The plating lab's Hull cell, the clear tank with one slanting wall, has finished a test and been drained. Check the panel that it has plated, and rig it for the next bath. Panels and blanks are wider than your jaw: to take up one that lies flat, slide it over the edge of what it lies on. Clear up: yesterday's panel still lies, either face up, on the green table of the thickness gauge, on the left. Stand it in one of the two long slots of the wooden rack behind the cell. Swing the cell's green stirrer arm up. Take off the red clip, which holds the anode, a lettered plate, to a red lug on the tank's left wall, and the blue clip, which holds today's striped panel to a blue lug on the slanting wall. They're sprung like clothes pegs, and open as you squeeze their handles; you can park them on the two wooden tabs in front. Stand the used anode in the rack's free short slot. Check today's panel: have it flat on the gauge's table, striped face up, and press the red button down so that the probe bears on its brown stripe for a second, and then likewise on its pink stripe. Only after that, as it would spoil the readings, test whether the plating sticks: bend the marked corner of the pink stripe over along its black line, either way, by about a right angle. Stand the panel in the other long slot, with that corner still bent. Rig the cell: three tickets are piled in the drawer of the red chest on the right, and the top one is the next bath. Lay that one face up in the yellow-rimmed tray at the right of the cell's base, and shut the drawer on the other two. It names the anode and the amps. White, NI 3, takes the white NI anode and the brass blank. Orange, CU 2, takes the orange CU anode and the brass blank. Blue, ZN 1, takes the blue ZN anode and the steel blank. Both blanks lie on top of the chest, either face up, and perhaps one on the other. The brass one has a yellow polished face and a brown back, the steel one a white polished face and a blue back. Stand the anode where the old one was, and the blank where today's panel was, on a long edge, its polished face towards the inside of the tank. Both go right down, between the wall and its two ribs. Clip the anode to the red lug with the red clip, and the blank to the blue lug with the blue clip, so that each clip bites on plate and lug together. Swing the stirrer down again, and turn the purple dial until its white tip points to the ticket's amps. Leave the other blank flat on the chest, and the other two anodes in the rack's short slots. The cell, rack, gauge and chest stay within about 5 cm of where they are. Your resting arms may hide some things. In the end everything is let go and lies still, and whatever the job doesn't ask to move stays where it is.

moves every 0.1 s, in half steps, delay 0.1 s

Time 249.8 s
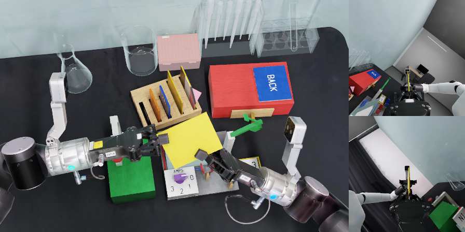C565 R508698326414455524489563577005e612710248 L496690330598495519512437423004e393691248

R500500500500500500515
hold
hold
hold
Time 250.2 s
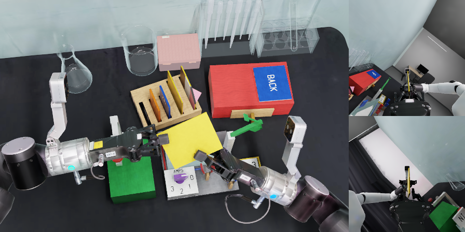C565 R508698326414455524489562577021e612710248 L496690330598495519512437423004e393691248

hold
R516508495
R531516490
R549528488505500490500 L498504504506500502497
R557534487509500485500 L498508506512500505497
R541528489514502475500 L497512512517500507497
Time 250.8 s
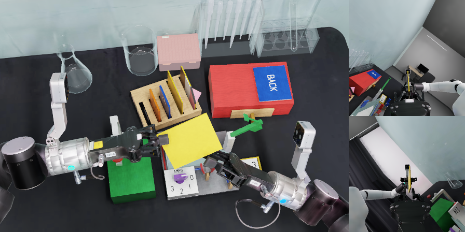C565 R515701324412457522489561578021e615707246 L496690330598496519513439422004e393691249

R519520491517502467500 L497516514523502510497
R505508492521500466500 L495520518529502514497
R500504494523498466500 L496524520535502517497
R495502494525498464500 L498528520537502519497
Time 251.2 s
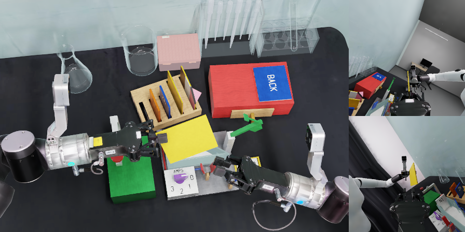C565 R518706321405475518502552585021e622699246 L495694333598502517516457411004e394691251

R490502495527496458500 L499530518539502519497
R482500499532496450500 L499530516539504519497
R478498504536496447500 L501532516539504519497
R475492512539492443500 L501532518539504519497
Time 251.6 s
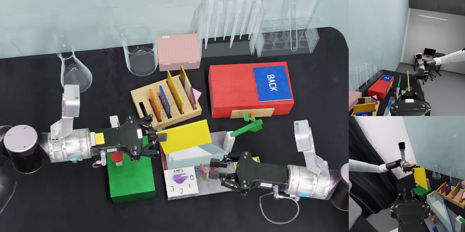C565 R515708321401504514514531594021e626691249 L495701336598511517518486403004e395691254

R474490522541492441500 L501532516539506519497
R475484534543492441500 L501532518539506519497
R473482540541492443500 L501530518537506519497
R474480550541492443500 L501528516535504517497
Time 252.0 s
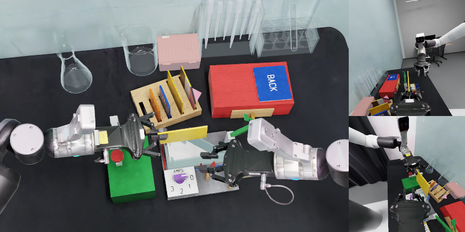C565 R511710326411543515516498599021e625686259 L495708339596521517513516402004e397691257

R474480552541490441500 L501526516533504517497
R476482552537488443500 L501518512523502512497
R478486552535488445500 L501508510515500507497
R485492541525492460500 L500506506510500505497
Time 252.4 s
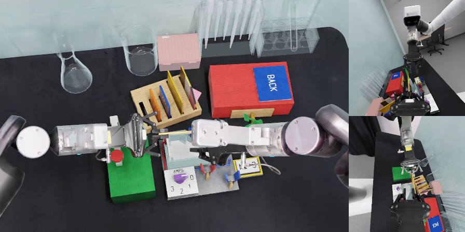C565 R508709336434571525502468595021e616681277 L495713341594527519508537407004e398690258

R488492523516494477500 L500504504506502502497
R497498512507498489500 L500502504
R499498508502500494500 L500502504504500500497
R502498504
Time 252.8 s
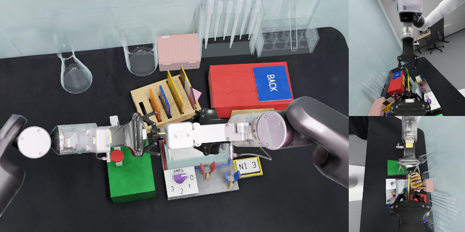C565 R506708340445578530493460591021e610675285 L495714342594528519506540409004e398690259

R502498504
hold
hold
hold
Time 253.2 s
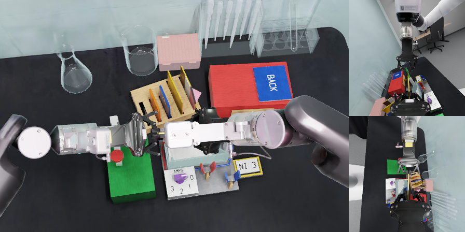C565 R506708341446578530493459591021e610675286 L495714342594528519506541409004e398690259

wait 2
R490514505
R479530510
R475538512
R477538510500502500500
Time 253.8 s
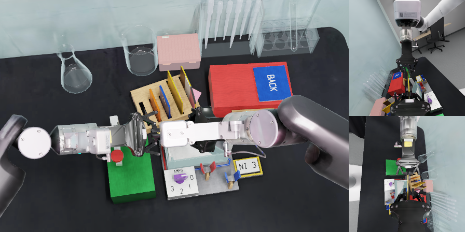C565 R504711342446578531493459591021e608676287 L495714342594528520507541409004e398690259

R485524507
R492516501
R498506502
hold
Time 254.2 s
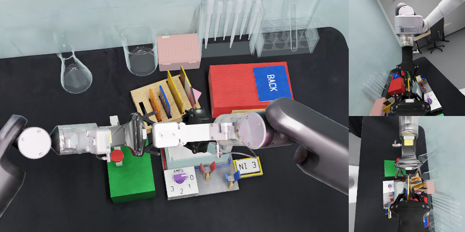C565 R501715344446578532494459591021e606678288 L495714342594528520507541409004e398690259

hold
hold
R500502500500500500479
R500502500500500500479
R500500500500500500488
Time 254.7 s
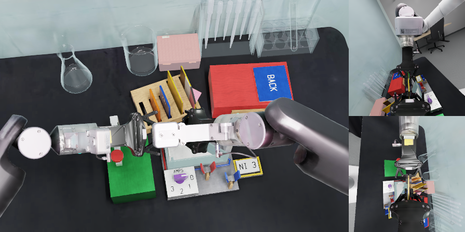C565 R501715344446578532494459591008e605678288 L495714342594528520507541409004e398690259

hold
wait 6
L500500500500500500515
L500500500500500500515
L500500500500500500512
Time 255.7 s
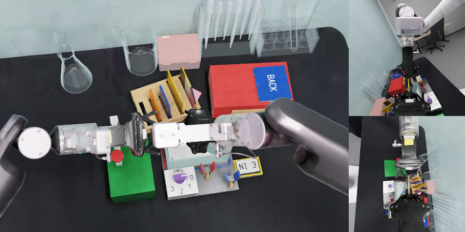C565 R501715344446578532494459591004e605678288 L495714342594528520507541409009e398690259

hold
hold
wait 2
L486494497
L472490494
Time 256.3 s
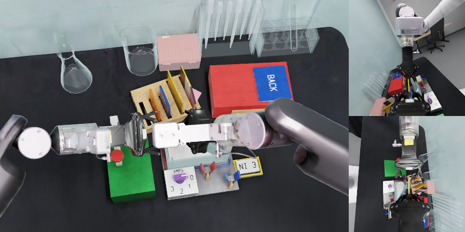C565 R501715344446578532494459591004e605678288 L495714342594528520507541409017e397690258

R507508507494506502497 L439484491496492500500
R515516515486512503497 L415480487492484501500
R532532529471530506497 L398490492486466503500
R543542536461544509497 L396498498480452502500
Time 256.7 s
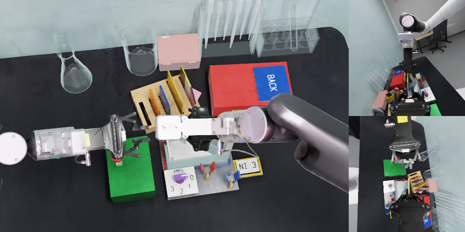C565 R503718346447580530501466594004e605679288 L482710341592529527515537408017e391685251

R541544533459554505497 L396512494476448502500
R536540527460558501497 L398516494478448504500
R519542516468548499497 L400518492478452504500
R517550511476540498497 L402514490480454502500
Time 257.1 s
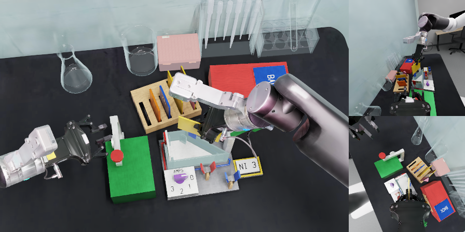C565 R511726352455586525537493593004e602683288 L461712341577535553548523415017e382673235

R519548510486526495497 L426510492486466501500
R523542510494514496497e509468507 L454508492490478501500
R510524503e510470505 L478504496494488502500
R509508507 L488502497
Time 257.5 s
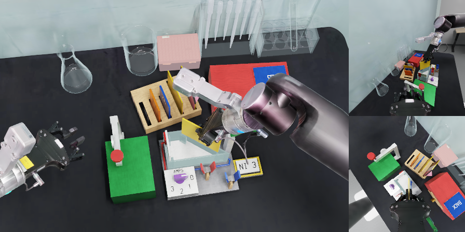C565 R513735352459588523550500587004e602678290 L449713340564541565566516426017e379662227

R504500504 L496500500
hold
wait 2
R502506502
R502514502
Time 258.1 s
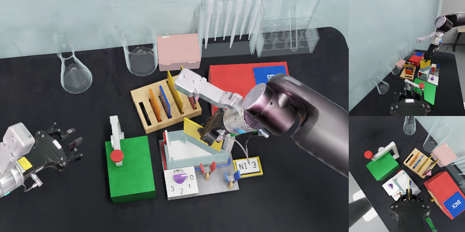C565 R514735353460588524550499587004e603675291 L448713340563542566566516427017e379661227

R504518500
R506518498e504478504
R504518498e504472506
R510512505
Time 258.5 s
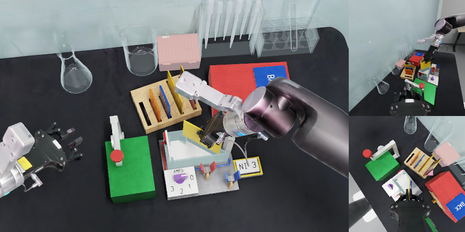C565 R513738353459588523550500587004e603674291 L448713340563542566566516427017e379661227

R506512502
R502510502
R500508502
R500506498e498488504
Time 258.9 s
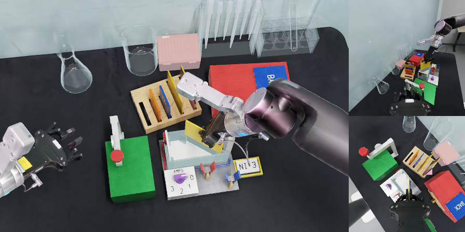C565 R515740353460588524550499587004e603672291 L448713340563542566566516427017e379661227

Re498488504
hold
hold
hold
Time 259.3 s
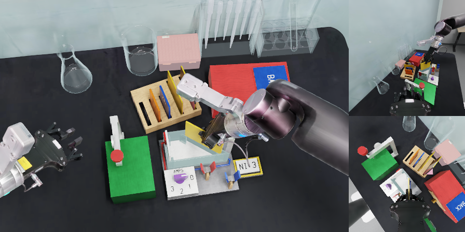C565 R515741353460588524550499587004e603671291 L448713340563542566566516427017e379661227

hold
R500512500
R500522500
R500538498
R500546498e492502505
R500542498e492498505
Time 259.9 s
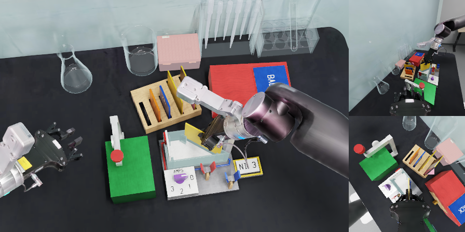C565 R514745353459588524550500587004e603672291 L448713340563542566566516427017e379661227

R502530500
R500514502
R500510500
R500506500
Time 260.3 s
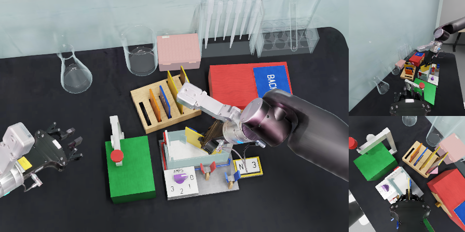C565 R515750353460588524550499587004e602672292 L448713340563542566566516427017e379661227

R498504500
hold
hold
hold
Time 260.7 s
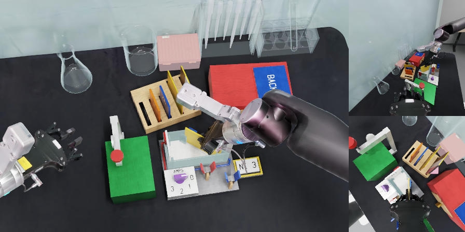C565 R514750353460588524550500587004e602673292 L448713340563542566566516427017e379661227

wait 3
R500502500498500500540
R500500500498500500540
R500500500500500500533
R502500500500500500513
R502500498
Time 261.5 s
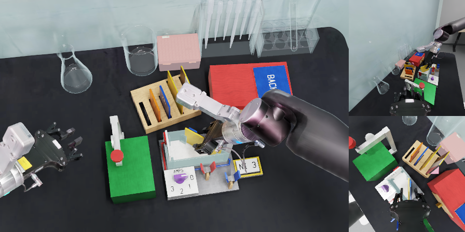C565 R514751353460588523550500587042e602673292 L448713340563542566566516427017e379661227

R502500500
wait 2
R502482498
R504464498
R504450498506506504500
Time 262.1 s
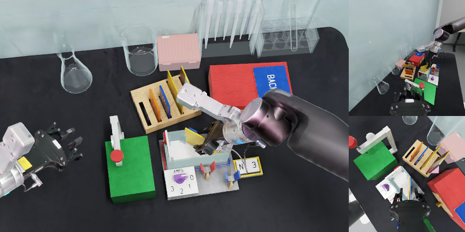C565 R515749353460589523550500587043e603672291 L448713340563542566566516427017e379661227

R504448498509512509500
R507468491511520513500
R507488485513524515500
R513500469515530515500e544526453
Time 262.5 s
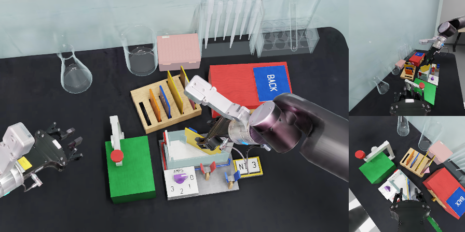C565 R516740353457584535559497580043e609673287 L448713340563542566566516427017e379661227

R517500461517536517500e544526449
R536508431515550515500
R552518406513562513500
R555528388509564511500
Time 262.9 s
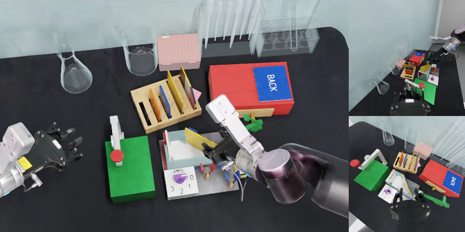C565 R522739346465572559583495556043e617680277 L448713340563542566566516427017e379661227

R555532388507562511500
R535534417503542508500
R517532443498524506500
R506516472500512504500
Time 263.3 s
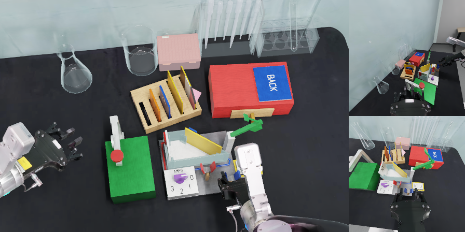C565 R532744329486566573598499521043e619688268 L448713340563542566566516427017e379661227

R501510484500506502500e497518488
R501506492e499512490
R498504496
hold
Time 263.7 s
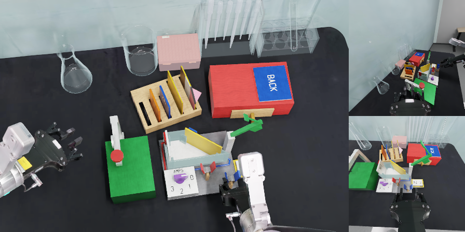C565 R533746327488566574599500516043e619691266 L448713340563542566566516427017e379661227

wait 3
R497512510
R496526524502502498500
R496530528
R494530526
